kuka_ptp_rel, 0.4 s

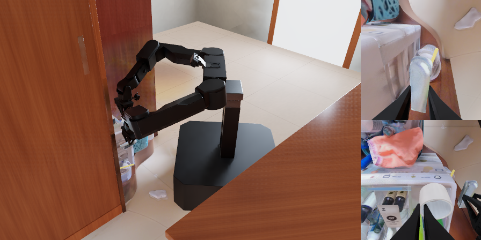R joints -91 13 109 -82 79 20 -63, 610 5 338, 10 10 -99, -73 68 0, 5. L joints 81 -34 -106 92 23 -51 -35, 557 146 249, 23 -9 -97, -73 64 -23, 24. Torso joints 300. Base. Camera 168 1504 1344, 6 -82 -56, -100 -8 0

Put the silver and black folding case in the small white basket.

R: PTP_REL {A1 2.03, A2 -6.83, A3 -0.17, A4 12.38, A5 0.00, A6 -5.42, A7 -1.47}
R: GRIP(0.0)
L: PTP_REL {A1 -3.30, A2 0.23, A3 -1.43, A4 -5.88, A5 -13.58, A6 1.37, A7 12.43}
L: GRIP(0.0)
SET_base({forward 0.0, left 0.0, turn_left 0.03})
